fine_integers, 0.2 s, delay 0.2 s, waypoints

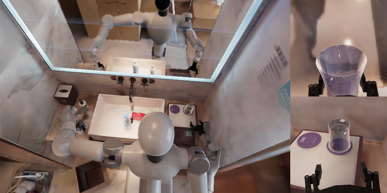R 350 -335 178, 92 24 -31, 26 -97 0, 71. L 279 627 45, -10 2 -99, -28 -96 1, 63. Camera -194 43 1387, 53 3 -85, 7 -100 1
35046,-33541,17814,-24080,-3148,-17480,7060,27883,62726,4513,-30969,4473,1567,6345

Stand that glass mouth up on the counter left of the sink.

35046,-33541,17814,-24080,-3148,-17480,7060,28083,62740,8713,-30970,4427,1393,4576
